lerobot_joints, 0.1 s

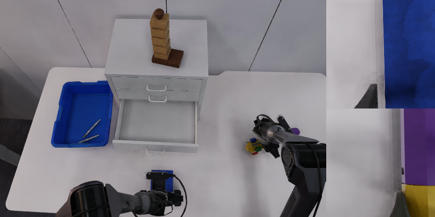R joints 1 117 -57 -48 34 112, 357 -388 28, 14 -37 -92, -94 -34 0, 44. L joints -71 111 -41 33 23 -102, 132 54 31, 21 0 -98, 1 -100 1, 99. Camera 1 7 1014, 46 4 -89, 2 -100 -4
{"right_j1.pos": 0.9, "right_j2.pos": 117.3, "right_j3.pos": -57.4, "right_j4.pos": -48.1, "right_j5.pos": 33.9, "right_j6.pos": 111.7, "right_grip.pos": 44, "left_j1.pos": -71.3, "left_j2.pos": 110.6, "left_j3.pos": -41.4, "left_j4.pos": 32.9, "left_j5.pos": 23.4, "left_j6.pos": -101.9, "left_grip.pos": 99}

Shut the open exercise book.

{"right_j1.pos": 0.9, "right_j2.pos": 117.3, "right_j3.pos": -57.4, "right_j4.pos": -48.1, "right_j5.pos": 33.9, "right_j6.pos": 111.7, "right_grip.pos": 0, "left_j1.pos": -71.4, "left_j2.pos": 111.5, "left_j3.pos": -41.7, "left_j4.pos": 33.6, "left_j5.pos": 22.8, "left_j6.pos": -102.5, "left_grip.pos": 100}
